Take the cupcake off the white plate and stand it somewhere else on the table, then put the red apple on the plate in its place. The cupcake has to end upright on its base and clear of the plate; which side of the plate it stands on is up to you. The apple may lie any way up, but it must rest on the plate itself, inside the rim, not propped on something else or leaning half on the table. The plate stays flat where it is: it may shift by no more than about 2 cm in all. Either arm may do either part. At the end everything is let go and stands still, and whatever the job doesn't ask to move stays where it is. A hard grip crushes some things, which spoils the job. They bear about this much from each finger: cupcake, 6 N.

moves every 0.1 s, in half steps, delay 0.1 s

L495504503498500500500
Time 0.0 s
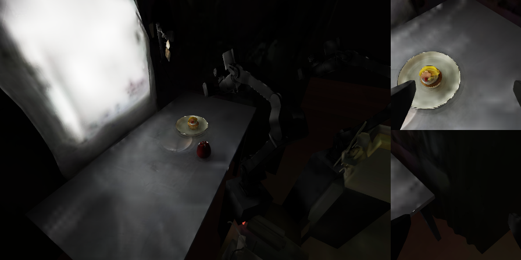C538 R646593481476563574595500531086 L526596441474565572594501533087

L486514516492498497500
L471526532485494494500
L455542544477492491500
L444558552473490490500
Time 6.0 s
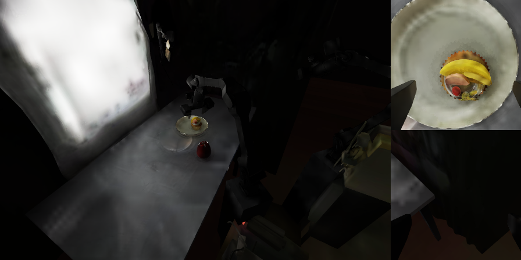C538 R646593481476563574595500531085 L500642459486596526587499549086

L501522504
L502528502
L503530505
L503530505
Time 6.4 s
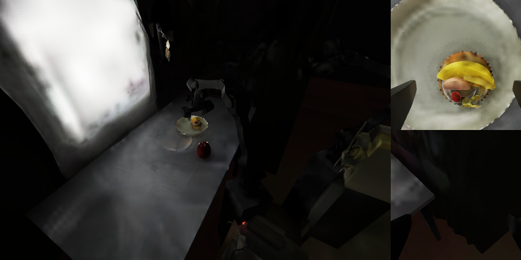C538 R646593481476563574595500531085 L500647459487596526589499546086

L504524503
L500524502
L497526504
L497528504
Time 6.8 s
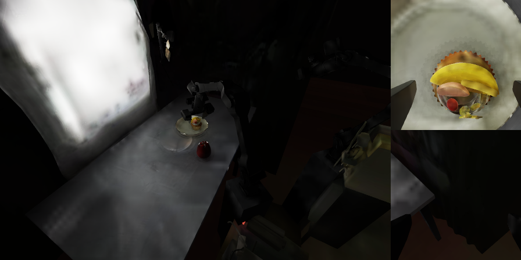C538 R646593481476563574595500531085 L501652460487596526589499546086

L497530504
L497524504
L498522502
L500510502500500500478
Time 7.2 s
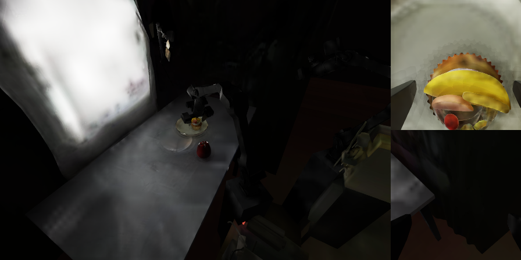C538 R646593481476563574595500531085 L500657460487596526589499546086

L500506500500500500478
L498500500500500500491
hold
hold
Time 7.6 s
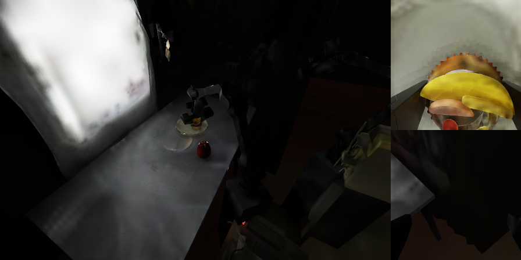C538 R646593481476563574595500531085 L500658461487596526589499546064

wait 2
L500470500
L500442500
L518424486
L537416471
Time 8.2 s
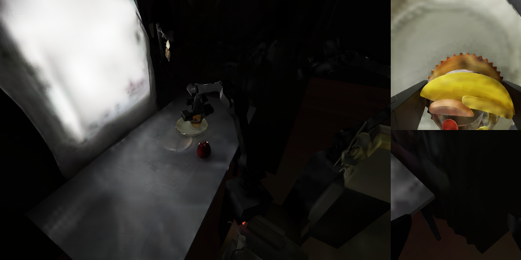C538 R646593481476563574595500531085 L501651460487596526589499546064

L528450476
L511484492
hold
hold
